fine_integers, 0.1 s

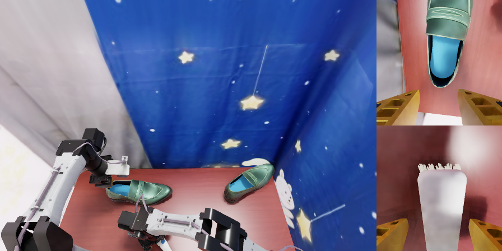R 115 120 18, 0 -1 -100, 65 -76 1, 64. L 297 296 189, 10 -8 -99, -99 -8 -9, 40. Camera -42 -27 900, 64 1 -77, -1 -100 -3
11496,12010,1832,29338,10878,-127,6418,29743,29627,18885,-23009,21258,-2012,3965

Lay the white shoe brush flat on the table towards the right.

11590,11894,1824,29338,10878,-127,2402,29749,29628,18876,-23017,21264,-2025,4002
